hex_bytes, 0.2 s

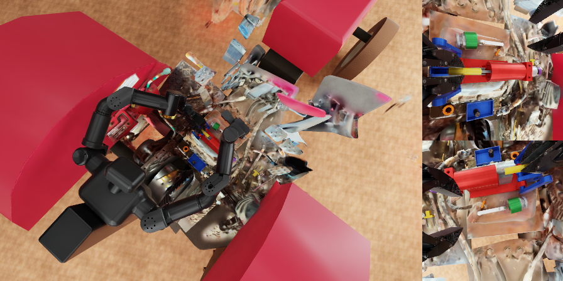R 139 1345 228, -4 100 -6, 78 6 62, 65. L -56 1388 280, 36 86 -36, -69 -2 -72, 16. Camera 1586, 0 99 15, 100 0 0

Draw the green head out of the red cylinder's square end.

8008008008008008005C56ED8107617F7807812FFF
